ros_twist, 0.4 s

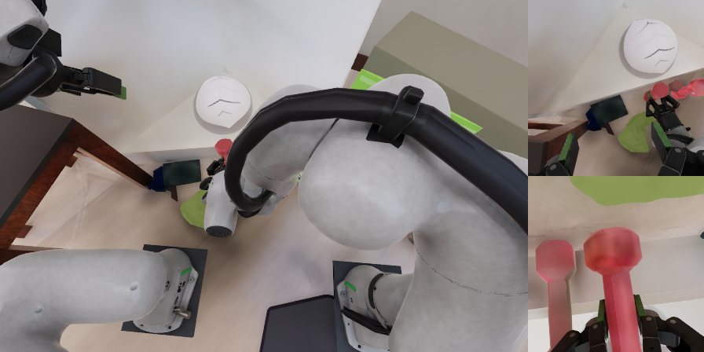R 413 178 91, 87 13 -48, -15 99 0, 35. L 345 357 490, 48 -1 -88, -2 -100 0, 87. Camera 60 8 825, 36 4 -93, 8 -100 -1

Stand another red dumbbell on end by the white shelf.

right_twist: {linear: {x: -0.010, y: -0.001, z: 0.000}, angular: {x: 0.01, y: -0.11, z: -0.01}}
right_gripper: {position: 0.000}
left_twist: {linear: {x: 0.000, y: 0.000, z: 0.000}, angular: {x: 0.00, y: 0.00, z: 0.00}}
left_gripper: {position: 0.087}
